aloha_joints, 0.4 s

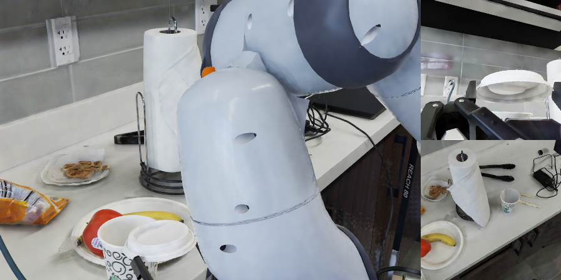R joints 34 45 24 -143 -92 35 6, 370 142 141, 67 -41 62, -52 -85 0, 88. Camera 113 639 499, 35 -87 -36, -93 -37 0
[0.592, 0.787, 0.423, -2.494, -1.599, 0.608, 0.099, 0.98]

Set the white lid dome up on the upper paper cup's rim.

[0.538, 0.716, 0.313, -2.524, -1.780, 0.723, 0.030, 0.86]
